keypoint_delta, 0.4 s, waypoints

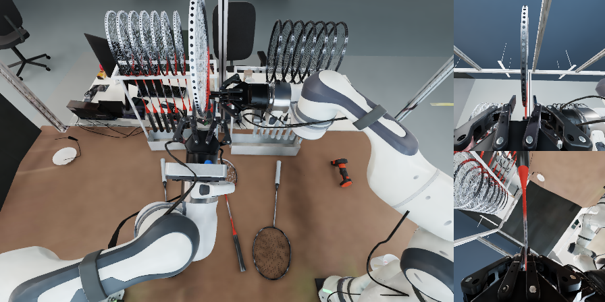R -38 380 470, -100 0 1, -1 55 -83, 8. L -44 324 364, 4 -57 82, 100 -1 -5, 43. Camera 1116, 2 81 58, 100 -3 0

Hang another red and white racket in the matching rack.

R500500500500504495501496507 L505501500452504506538503500
